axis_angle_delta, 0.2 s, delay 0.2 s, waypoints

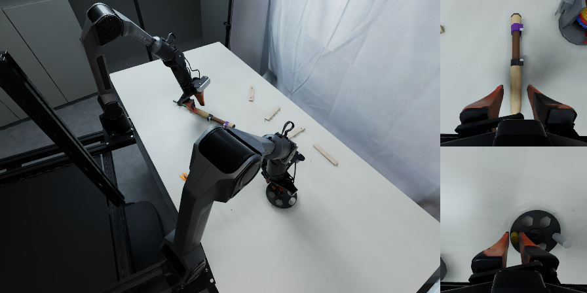R 359 -228 32, 13 0 -99, 7 -100 1, 15. L 321 226 44, 20 -37 -91, -89 -45 -1, 44. Camera 14 -423 688, 33 51 -79, 84 -54 1

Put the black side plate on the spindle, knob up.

right position: 0.2 0.0 0.6; rotation: 0.63 -0.20 -0.75 0.8; gripper: 0.0
left position: 0.0 0.0 -0.1; rotation: -0.09 0.50 -0.86 0.7; gripper: 4.4
